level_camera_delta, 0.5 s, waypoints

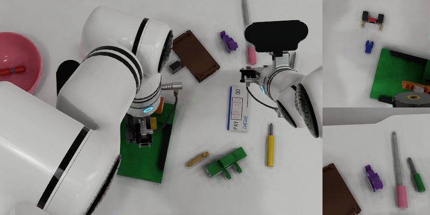R 189 983 385, -3 88 47, 100 0 6, 30. L -30 845 237, 0 100 1, -9 -1 100, 44. Camera 1035, 0 95 30, 100 0 0

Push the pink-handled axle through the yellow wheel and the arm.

R499531535500500500499 L500500500500500500456
